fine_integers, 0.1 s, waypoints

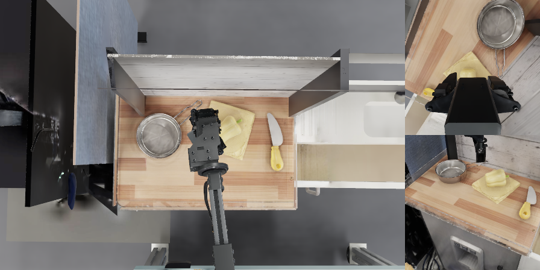R 377 51 112, -1 -1 -100, 83 56 -2, 51. Camera 323 63 1051, 5 0 -100, 2 -100 0
37749,5108,11191,-14738,-27725,261,5072

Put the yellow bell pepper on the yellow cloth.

37091,7510,12300,-14589,-27929,213,5137
